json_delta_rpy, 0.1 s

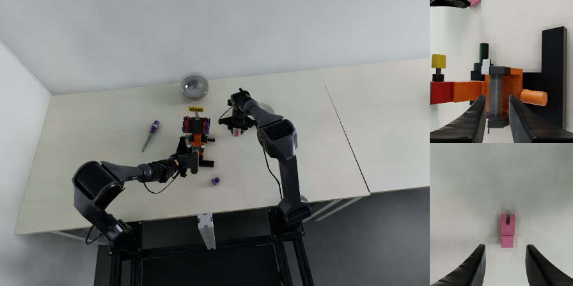R 412 -172 41, 1 0 -100, -15 -99 0, 35. L 299 32 87, 60 -46 -65, -69 11 -71, 21. Camera -156 -33 998, 47 -3 -88, -9 -100 -1

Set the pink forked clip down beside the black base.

{"right": {"position": {"x": 0.2, "y": 0.0, "z": -3.5}}}
